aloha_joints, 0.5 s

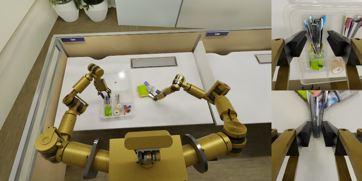R joints -36 61 32 -86 52 81 15, 481 -160 22, 24 25 -94, 71 -70 0, 22. L joints 17 77 -31 -47 -68 100 -48, 500 282 53, -15 -10 -98, 8 -99 9, 45. Camera -86 43 1266, 46 -2 -89, -5 -100 -1
[0.302, 1.337, -0.540, -0.823, -1.195, 1.747, -0.836, 0.49, -0.622, 1.069, 0.565, -1.495, 0.909, 1.407, 0.263, 0.24]

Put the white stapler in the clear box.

[0.261, 1.327, -0.556, -0.859, -1.214, 1.807, -0.865, 0.50, -0.579, 1.063, 0.576, -1.531, 0.940, 1.464, 0.282, 0.00]
